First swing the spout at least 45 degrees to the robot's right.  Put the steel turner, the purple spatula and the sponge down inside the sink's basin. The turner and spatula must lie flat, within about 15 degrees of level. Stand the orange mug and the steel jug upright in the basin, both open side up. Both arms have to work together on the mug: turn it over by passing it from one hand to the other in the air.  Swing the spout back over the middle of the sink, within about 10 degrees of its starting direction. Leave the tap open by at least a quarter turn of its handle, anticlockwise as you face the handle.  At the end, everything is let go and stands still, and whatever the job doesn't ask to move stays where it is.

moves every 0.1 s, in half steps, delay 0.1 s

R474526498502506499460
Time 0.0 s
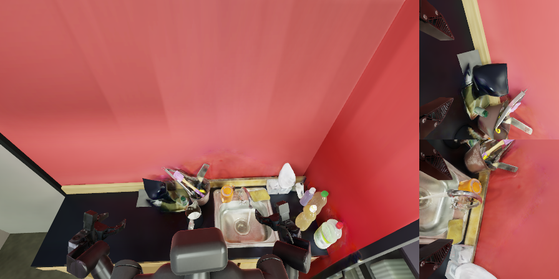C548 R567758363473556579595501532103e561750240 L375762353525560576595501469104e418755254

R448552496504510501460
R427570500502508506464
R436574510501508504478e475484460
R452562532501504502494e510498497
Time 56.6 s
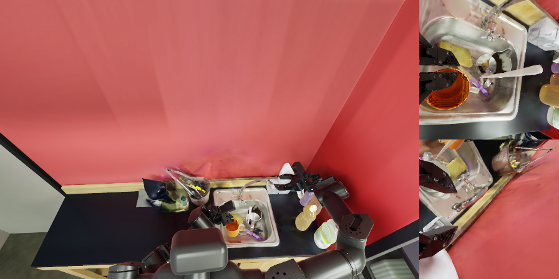C548 R595764403445570545563500578063e616686295 L530811362553583514526500403010e442750291

L499604509492492507491
L499584504
L495568504
L501548502
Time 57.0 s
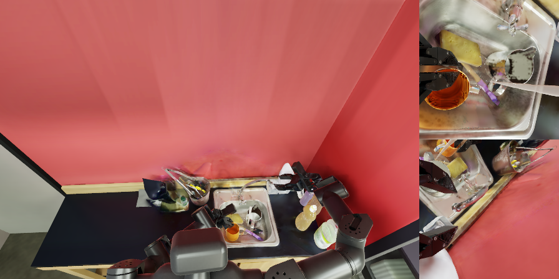C548 R595764403445570545563500578063e616686296 L530829363551585513530497405010e443747299

L500538500
L501516502
L499504503
L497504499
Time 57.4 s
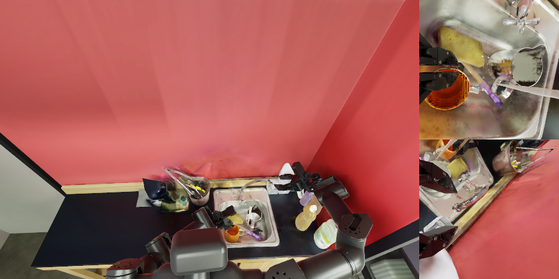C548 R595765402445570544563500578063e616686296 L531833363551585513529497404010e443745301

L497504499
L497504497
L497504497
L497504499
L497504499
L497504499500500500517
L497504499501500502517
L497504497501500502514
L502500499500500500506
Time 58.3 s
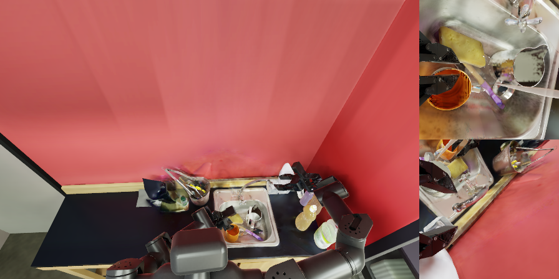C548 R595765402445570544563500578063e616686296 L530834363550586513529498404024e443745301

hold
hold
L503496501
L503496501
R485516511 L502460499
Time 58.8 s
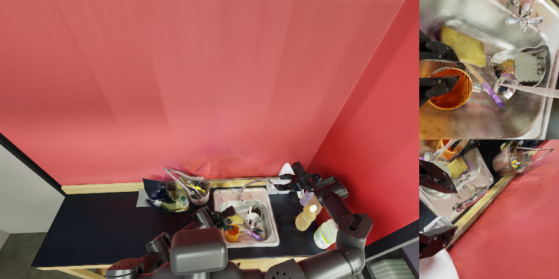C548 R595765402445570544563500578063e615686297 L530834363550585513529498404026e442745301

R468534525 L498426501
R457548529 L480394498504500492500
R460552527 L452388494506498487500
R468542504499508503475 L417400483507494483500
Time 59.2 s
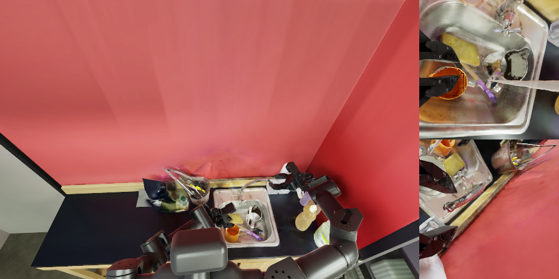C548 R588772408445570545563500578063e614688300 L527815362553583515529498404026e432746298

R473532481501514504475 L401410473508492479500
R477516442504522507480 L388418466508492479500e364504424
R478506419505526509492 L388418464508494479500e373492417
R466502406505528509500 L388416471510494480500
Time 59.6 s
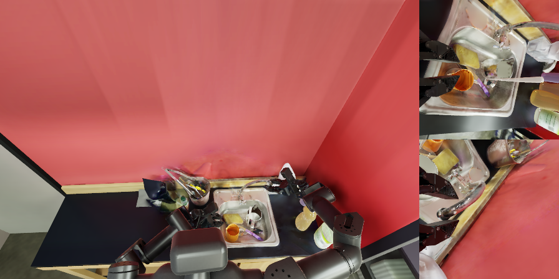C548 R584776401450566555574499568040e617688292 L508795357565572523533500406026e409747286

R457500411505528509500 L389418468508492480500
R441500414505528509500 L409438472506494486500
R435500422507530508500 L430456478503496491500
R422500428507528508500 L464482484500498494500
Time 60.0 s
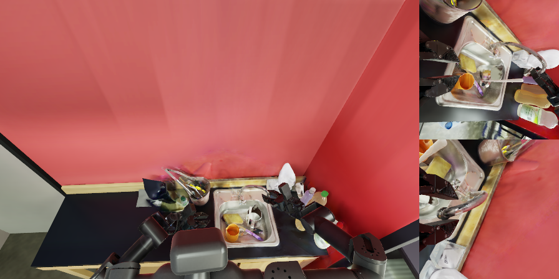C548 R575775386461561570587499549039e622686276 L491781353573562529537500407026e393744272

R420502433507528508500 L485498492
R413502446506526506500 L498504494
R409504453506526506500
R414504467506522506500
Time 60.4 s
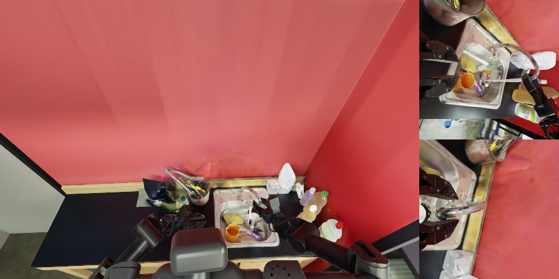C548 R561775377477554581596499529039e622688274 L489780352573562529537500407026e390743269

R422506472504516505500
R455506485501508502500
R478504490
hold
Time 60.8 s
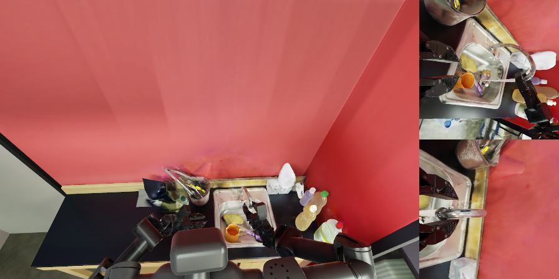C548 R551775373481552583598500522039e620691280 L489781352573562529537500407026e390743269

hold
hold
R506484473500500500509
R512466446500500500509
R514486439504506501529
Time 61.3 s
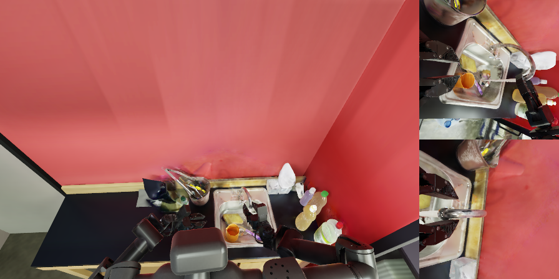C548 R552772368481552583598500522044e620692279 L489781352573562529537500407026e390743269

R510512444511512501524
R495564464513516502518
R485598486518520503507
R475618500520518502500
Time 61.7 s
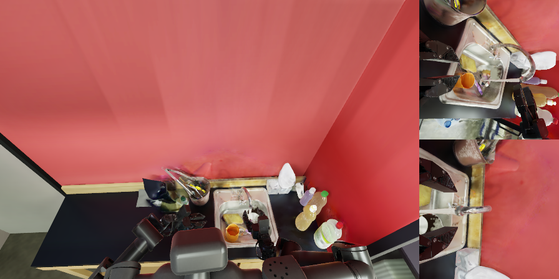C548 R553778364493540592600499508068e616700284 L489781352573562529537500407026e390743269

R472622505518518503500
R479614532515514501500
R484604554513510500500
R497588583508508499500
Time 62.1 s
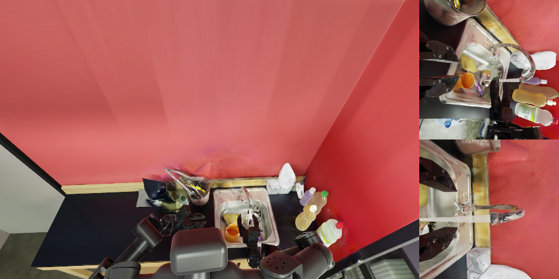C548 R550801370502529596600501498068e599723298 L489781352573562529537500407026e390743269

R498578599
R503550600
R503532589
R505518568
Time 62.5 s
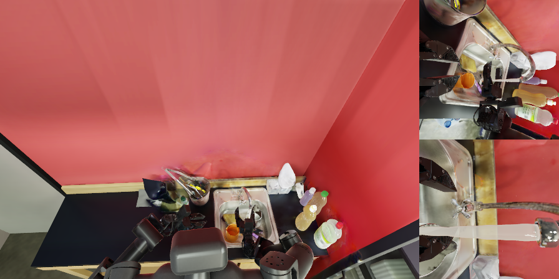C548 R550813389503528596600501497068e587734301 L489781352573562529537500407026e390743269

R503512549
R502506525500500500476
R501500508500500500476
R503500501499500498480
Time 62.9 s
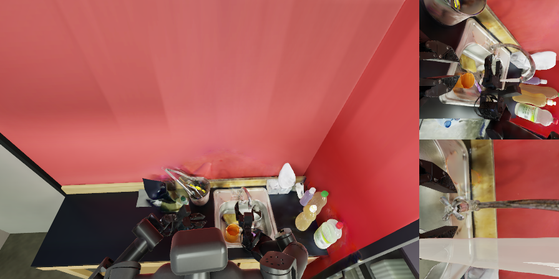C548 R550815394503528596600501497052e583735302 L489781352573562529537500407026e390743269

R503500501499500498492
R505500503
R505500503
R505500503
R504500501500502500506
R504500501
R505500503
R505500503
R504500501
R503500501
R503500503
R505500503
R505500503499496477500
R505500503498492454500
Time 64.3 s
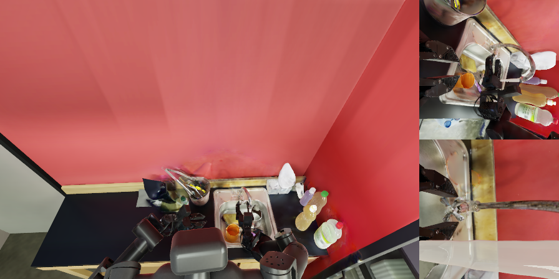C548 R549815394504528596600495497048e583734304 L489781352573562529537500407026e390743269

R508500504495488430500
R508500504495486418500
R508498504492484416500
R509498501491486419500
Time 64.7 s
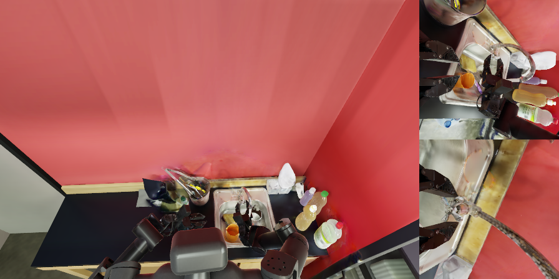C548 R550815395509528596583445508048e583727313 L489781352573562529537500407026e390743269

R509498501491486419500
R508500499489486420500
R508500499486486418500
R508500499486484418500
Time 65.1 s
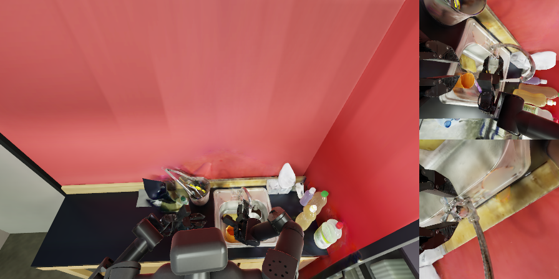C548 R550814395515528595538410521048e576720322 L489781352573562529537500407026e390743269

R508500499486484416500
R508498499483484415500
R507498502487488433500e449508512
R501496504491490452500e465514501
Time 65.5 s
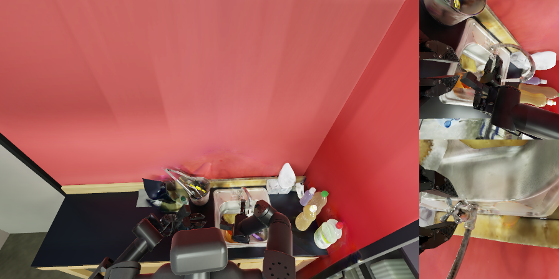C548 R551815394521528594482407532047e566718328 L489781352573562529537500407026e390743269

R499498504497496478500
R497498505
R497498503
R497498503
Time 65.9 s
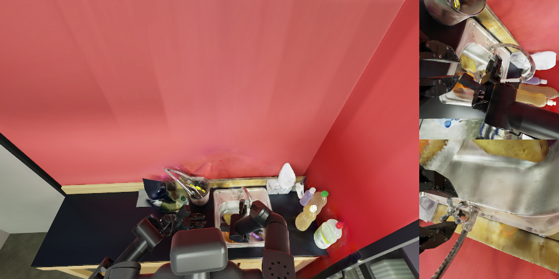C548 R551815394522528593472410533047e562719328 L489781352573562529537500407026e390743269

R497498503
R497498503
R497498503
R497498503
R497498503500500500514
R497498503500500500506
R497498503
R496500501
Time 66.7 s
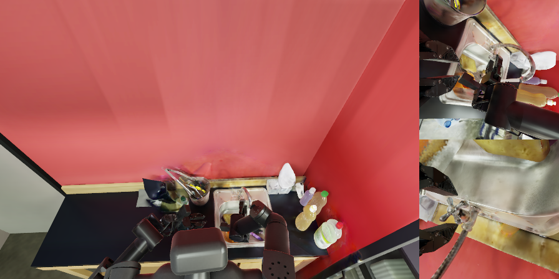C548 R551814395522528593472410534054e563719328 L489781352573562529537500407026e390743269

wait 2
R493492473501500504500
R487482445
R493474427495498525500
R499464425494496546500
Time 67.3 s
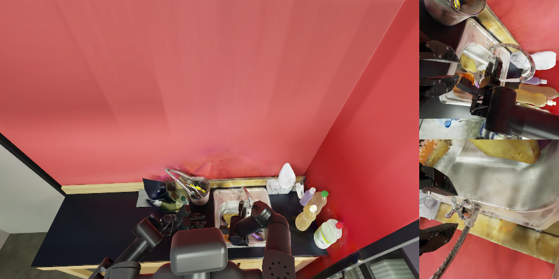C548 R548811386519529594479408533054e570717326 L489781352573562529537500407026e390743269

R512452433496496554500e633448464
R513452435495496556500e633452445
R516456432494500559500
R515454434494498559500
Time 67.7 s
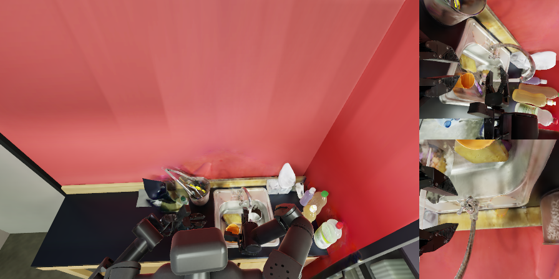C548 R548802373501536593516408535054e592708319 L489781352573562529537500407026e390743269

R516466445496498545500
R518474457496500535500
R509488476497500518500e537490459
R512498492e518498477
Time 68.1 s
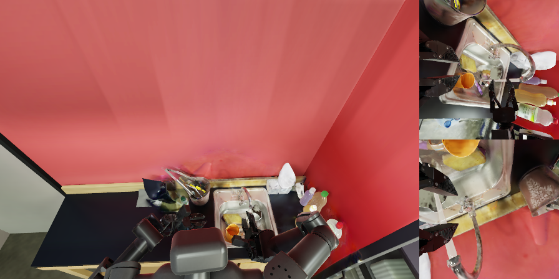C548 R550796365490537592539416538054e604702309 L489781352573562529537500407026e390743269

R503500497
R501502497
R503502497
R503502497
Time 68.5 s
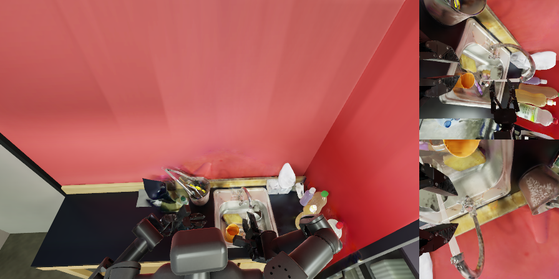C548 R550796365490537592539416538054e606701307 L489781352573562529537500407026e390743269

hold
hold
hold
hold
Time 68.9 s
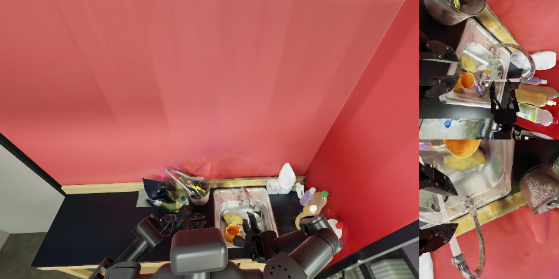C548 R550796365490537592539416538054e606702307 L489781352573562529537500407026e390743269

hold
hold
hold
hold
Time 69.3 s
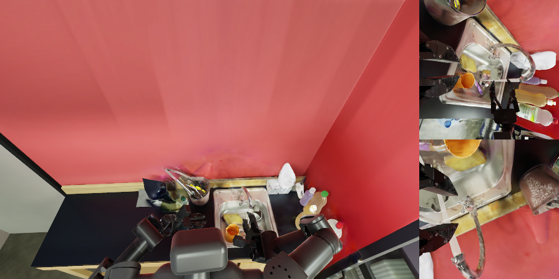C548 R550796365490537592539416538054e606702307 L489781352573562529537500407026e390743269

hold
hold
hold
hold
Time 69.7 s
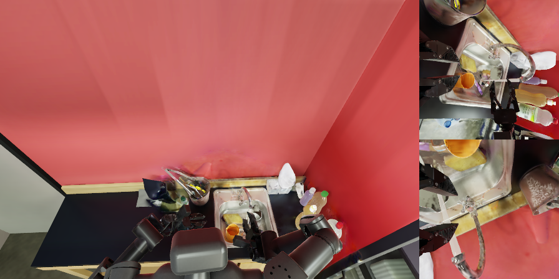C548 R550796365490537592539416538054e606702307 L489781352573562529537500407026e390743269

done
